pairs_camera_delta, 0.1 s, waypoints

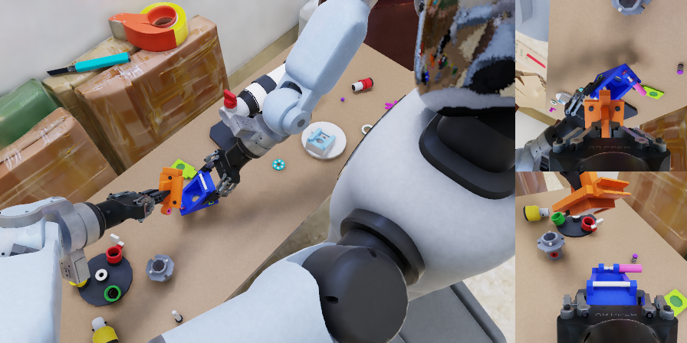R -137 49 987, -66 59 46, -39 -80 46, 60. L -193 43 855, 52 -24 82, -85 -14 50, 12. Camera 1415, 0 -51 -86

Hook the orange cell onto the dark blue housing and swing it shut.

R: position x=-10 y=-5 z=-18 rotation rx=-1.1 ry=-5.2 rz=+3.7 grip=-41 | L: position x=-10 y=-8 z=-1 rotation rx=-3.5 ry=-5.4 rz=+16.9 grip=-12
